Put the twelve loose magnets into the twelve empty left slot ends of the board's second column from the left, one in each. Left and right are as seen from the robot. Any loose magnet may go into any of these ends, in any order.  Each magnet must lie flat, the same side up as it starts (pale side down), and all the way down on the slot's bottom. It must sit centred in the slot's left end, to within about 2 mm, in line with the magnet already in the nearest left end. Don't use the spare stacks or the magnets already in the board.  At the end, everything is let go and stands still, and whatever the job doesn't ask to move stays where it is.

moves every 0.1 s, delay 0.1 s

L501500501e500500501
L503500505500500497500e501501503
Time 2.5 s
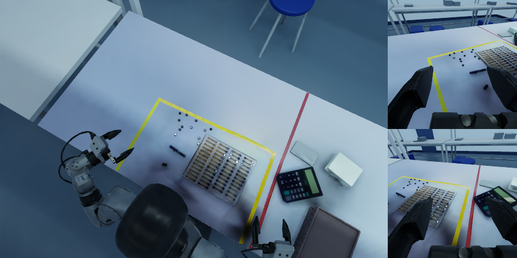C573 R562693235507527596599506492080e518703182 L442700296576526560563496422080e424706234

L506501510500499495500e503503505
L510502515500499492500e504505508
L515503519499499489500e506506511
L520504523498499487500e507507514
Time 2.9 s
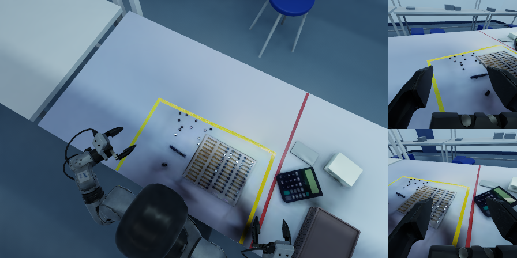C573 R562693235507527596599506492080e518703182 L444700300576521561564492423080e425707236

L525505526496499485500e508507517
L530507528495500485500e510507519
L536509529493500485500e511507521
L543511529491501486500e513506523
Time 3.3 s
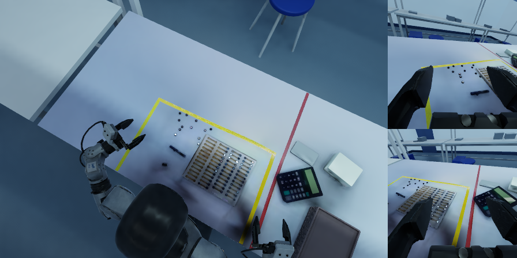C573 R562693235507527596599506492080e518703182 L452703310577511563563477426080e429710242

L550513528489502487500e514505524
L556515525488503490500e516504526
L562517521487504493500e517503526
L566518516486505496500e518501527
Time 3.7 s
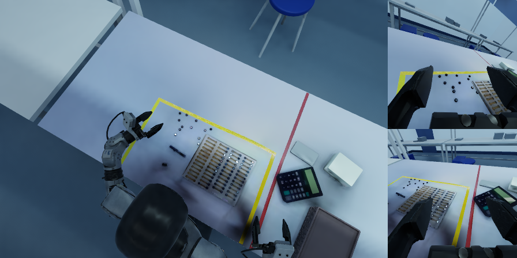C573 R562693235507527596599506492080e518703182 L469708320578508562559459430080e434712251

L569519510485506499500e519499527
L571520503486507503500e520497527
L569521497487508508500e521495527
L566522492489508512500e521493526
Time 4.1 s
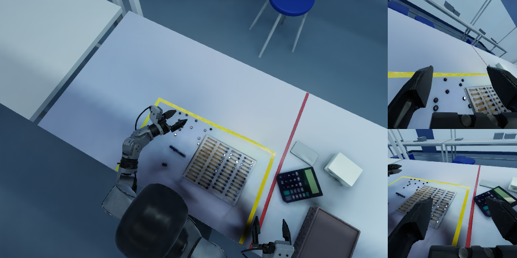C573 R562693235507527596599506492080e518703182 L492715325581519555556447436080e441712261

L560523488491507515500e521492525
L553524486494507518500e520490523
L545523485496506520500e519489522
L536522485499505521500e519488521
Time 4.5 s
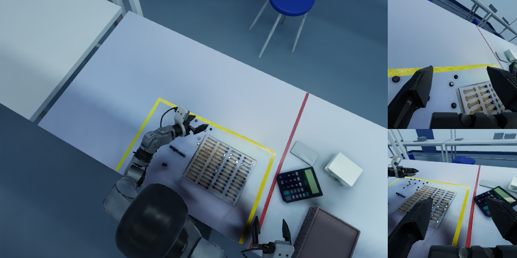C573 R562693235507527596599506492080e518703182 L511724322579541547562452438080e448709269

L528520487501504522500e518487518
L520517491504504522500e517487517
L513513495506503521500e516487516
L508510498507502520500e514487513
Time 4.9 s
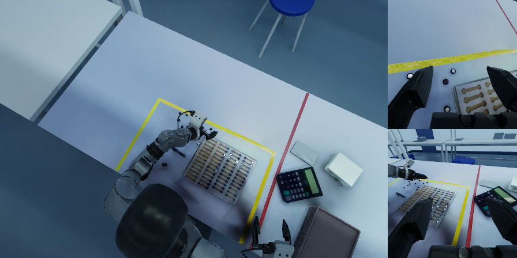C573 R562693235507527596599506492080e518703182 L519733318566561544571471435080e454705275

L505505501508501518500e513488512
L502502503508500515500e511489510
L501499504507500512500e509491508
L502496505506500508500e507492507
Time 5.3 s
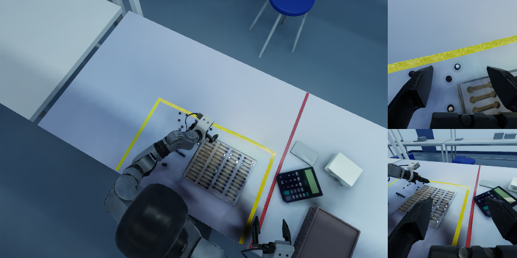C573 R562693235507527596599506492080e518703182 L519737318551571549574492434080e457702278

L504493505505500504500e506494505
L505491504503501501500e504496504
L506489505503501499500
L507488504503501498500
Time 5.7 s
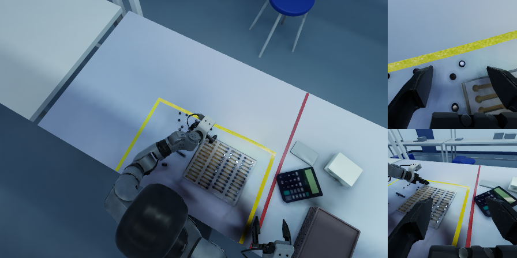C573 R562693235507527596599506492080e518703182 L518739318545574551575500434080e458701279

L507488505503501497500
L507488504503501497500
L507490503502500498500
L504492503
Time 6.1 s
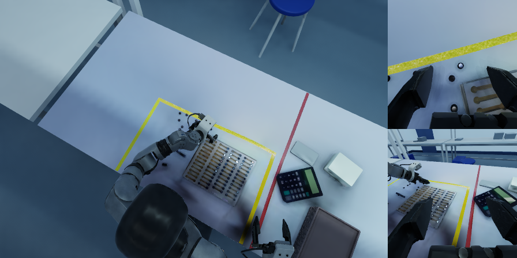C573 R562693235507527596599506492080e518703182 L519738318546573551574499433080e458700280

L502496502
hold
hold
hold
L500501500500500500460
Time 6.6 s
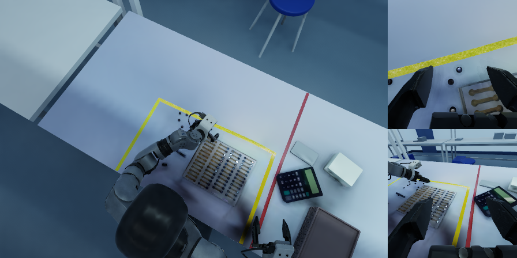C573 R562693235507527596599506492080e518703182 L520736319547571552575499434080e459700280

L500502500500500500460
L501503500500500500460
L501504500500500500476
L501506499500500500489
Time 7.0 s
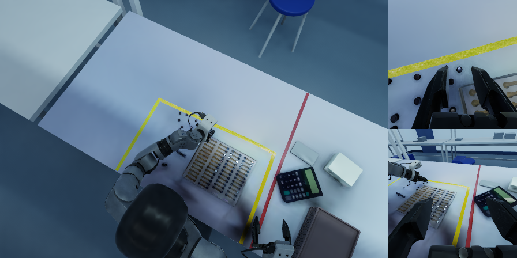C573 R562693235507527596599506492080e518703182 L520737319547572552575499434029e459700280

L502506500
L501507500
L500509500
L500507500
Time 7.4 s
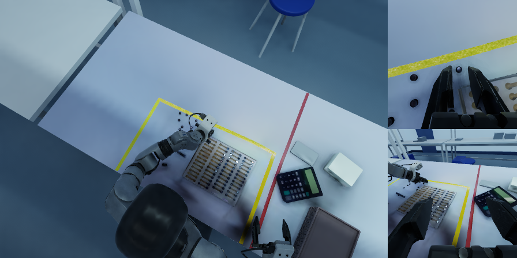C573 R562693235507527596599506492080e518703182 L521738319547572552575499434023e460700280

L499507499
L499506499
L499505499
L499505499
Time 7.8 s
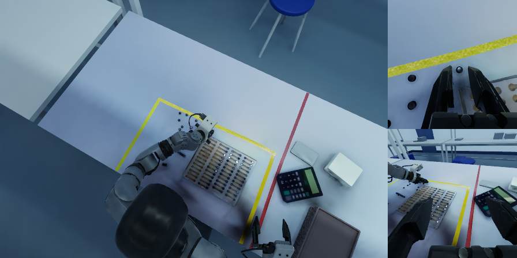C573 R562693235507527596599506492080e518703182 L521740319547571552575499434023e460700279

L499504499
L499504499
L499503498
L499503499
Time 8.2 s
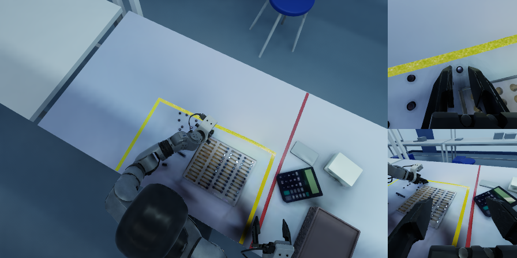C573 R562693235507527596599506492080e518703182 L521740319547572552575499434023e460700279

hold
hold
hold
L500500499500500500484
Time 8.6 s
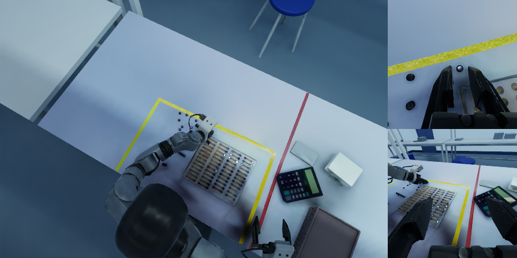C573 R562693235507527596599506492080e518703182 L520741319547572552575499434023e460701279

L500500499500500500484
L501500500500500500494
hold
hold
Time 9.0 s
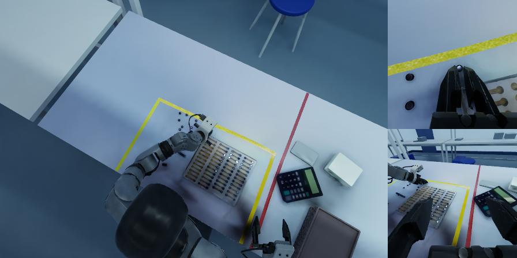C573 R562693235507527596599506492080e518703182 L521741319547572552575499434009e460701279

hold
L499496500
L500492500
L504485494500506500500
L508479488500512499500
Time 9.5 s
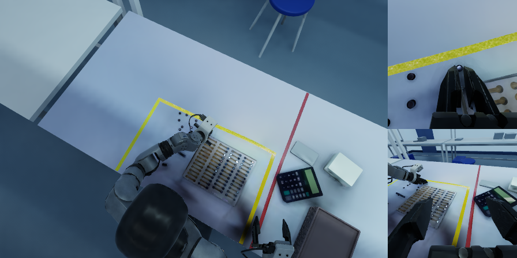C573 R562693235507527596599506492080e518703182 L520740319546572552574500433009e460701279

L514480477500518499500
L519485467499521499500
L520492464499521499500
L519495466499519499500
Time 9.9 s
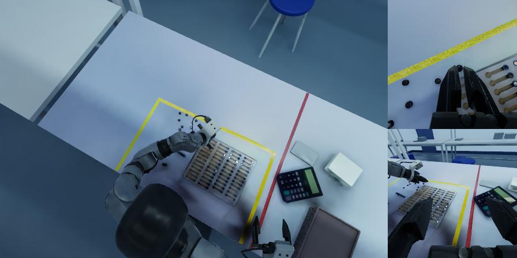C573 R562693235507527596599506492080e518703182 L524734311556571542560500420009e459699281

L514498474499514499500
L510499481500508500500
L508500488500504499500
L505501493
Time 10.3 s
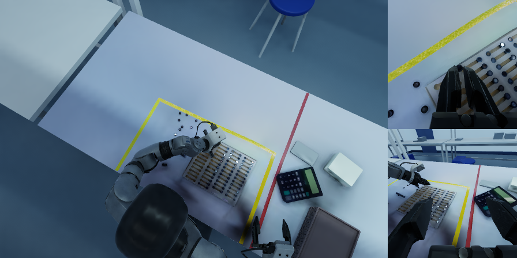C573 R562693235507527596599506492080e518703182 L528734303562572532546499411009e459699281

L503501497
L502501499
hold
hold
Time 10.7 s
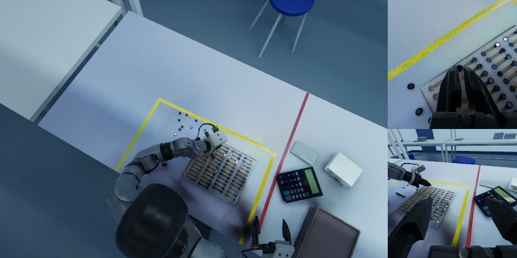C573 R562693235507527596599506492080e518703182 L529735302563571532545500411009e460699280

hold
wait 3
L500504500
L500509499
L500511499
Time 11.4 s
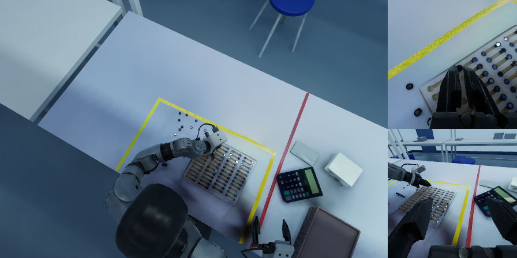C573 R562693235507527596599506492080e518703182 L529736301563571531546499411009e460700280

L501511499
L501508499
L500506499
L500504499
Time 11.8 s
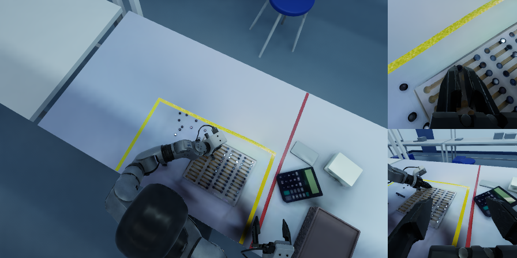C573 R562693235507527596599506492080e518703182 L529739301563571532546499411009e460700279

L500502499
hold
hold
hold
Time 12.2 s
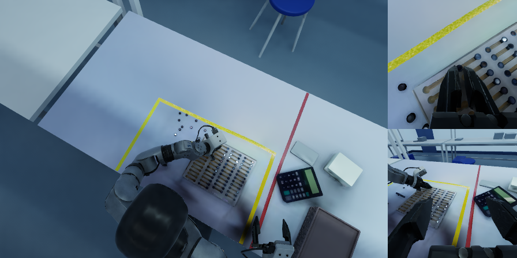C573 R562693235507527596599506492080e518703182 L529740301563571532546499411009e460701279

hold
L500500500500500501513
L500500500500500500513
L500500500500500500508
hold
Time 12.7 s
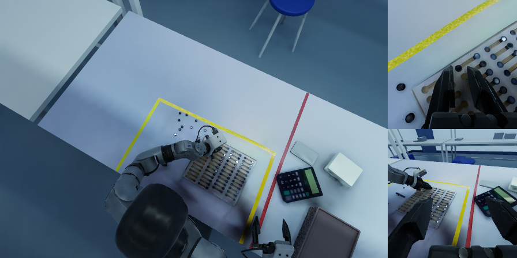C573 R562693235507527596599506492080e518703182 L529740301563571531546499411021e460701279

hold
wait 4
L500495500
L500491500
L491486510500496500500
